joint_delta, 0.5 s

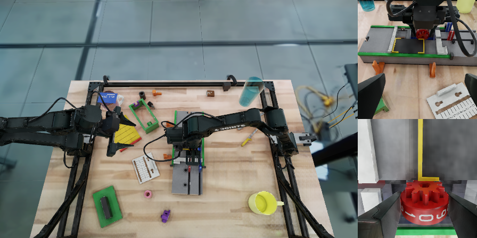R joints 2 124 99 -66 0 3, -3 -49 62, 0 0 -100, 100 -5 0, 43. L joints 4 39 32 -26 4 3, 11 196 196, 1 -85 -53, -100 -1 0, 80. Camera -262 10 937, 42 0 -91, 0 -100 -1

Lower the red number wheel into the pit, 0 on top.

R500504487517500498457 L500500500500500500501
